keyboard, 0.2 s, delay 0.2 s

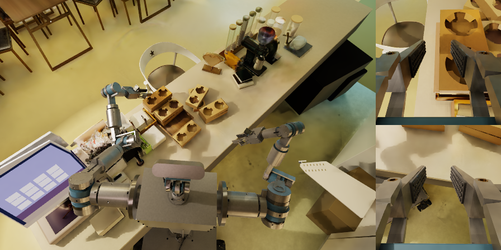R 304 1176 560, -40 87 30, 61 1 79, 38. L -259 1245 943, 51 68 53, 71 1 -70, 39. Camera 1406, 1 87 48, 100 -2 0

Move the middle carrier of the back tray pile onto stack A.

R> z2 L> a1 s3 e1 l1
